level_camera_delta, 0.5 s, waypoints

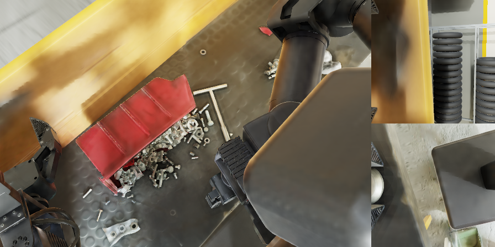R 95 769 144, -1 100 1, -88 -1 -48, 48. L -318 518 207, -52 28 81, 84 -2 55, 103. Camera 789, 0 92 40, 100 0 0

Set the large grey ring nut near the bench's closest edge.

R501512501500500499513
